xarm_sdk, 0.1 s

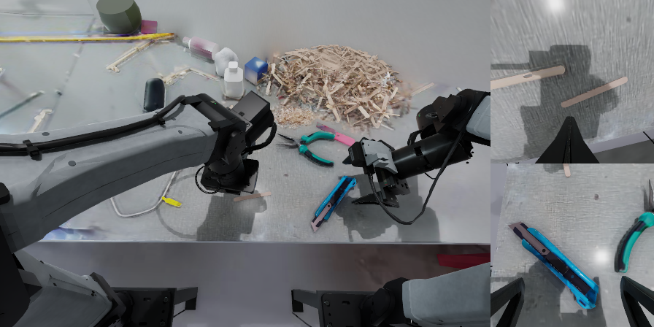R 257 -235 63, -3 59 -80, 100 3 -2, 94. L 240 25 55, 0 -11 -99, -19 -98 11, 0. Camera 58 3 547, 44 1 -90, 1 -100 0
right.set_servo_cartesian([257.4, -234.8, 63.3, -178.8, -36.5, 91.1])
right.set_gripper_position(812)
left.set_servo_cartesian([239.6, 25.4, 54.9, 174.0, -1.4, -10.8])
left.set_gripper_position(0)

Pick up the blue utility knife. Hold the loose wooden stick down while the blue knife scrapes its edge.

right.set_servo_cartesian([251.3, -228.2, 62.9, -178.5, -38.2, 93.1])
right.set_gripper_position(811)
left.set_servo_cartesian([237.2, 22.6, 50.0, 173.6, -0.8, -10.1])
